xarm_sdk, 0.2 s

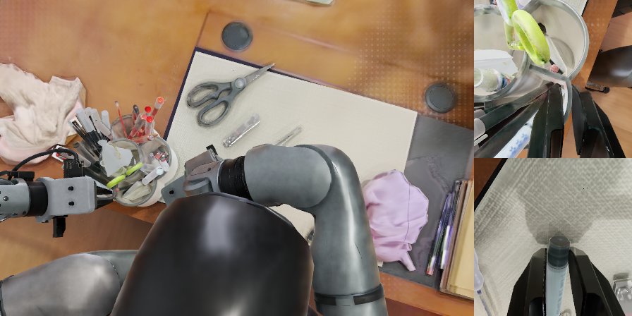R 159 65 18, 4 -5 -100, 72 69 -1, 14. L 68 231 81, 26 -56 -79, -92 -38 -4, 7. Camera 103 15 705, 16 5 -99, 33 -94 0
right.set_servo_cartesian([158.5, 64.5, 17.5, -179.6, 3.7, 134.0])
right.set_gripper_position(145)
left.set_servo_cartesian([67.7, 230.9, 81.4, -177.2, -37.9, -69.3])
left.set_gripper_position(76)

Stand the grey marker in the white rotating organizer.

right.set_servo_cartesian([148.7, 65.5, 45.2, -180.0, -3.1, 131.6])
right.set_gripper_position(0)
left.set_servo_cartesian([67.8, 231.0, 81.4, -177.2, -37.8, -69.2])
left.set_gripper_position(59)
